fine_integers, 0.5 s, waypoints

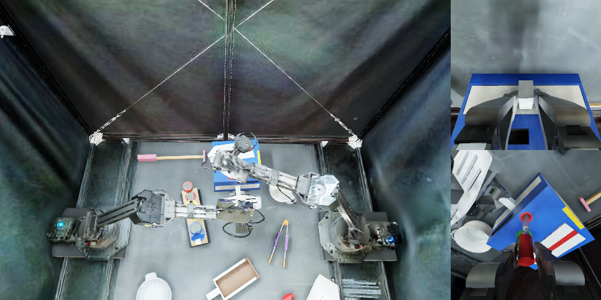R 203 -22 202, 26 -22 -94, 67 75 1, 19. L 159 -54 58, 57 5 -82, -8 100 0, 18. Camera -223 13 1228, 44 -1 -90, 1 -100 2
20263,-2224,20247,10025,26270,-1666,1944,15852,-5375,5832,-1031,25253,395,1802

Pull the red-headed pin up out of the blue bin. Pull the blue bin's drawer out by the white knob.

20306,-2118,21882,9904,26318,-1572,0,15837,-5276,5827,-1161,25283,552,0
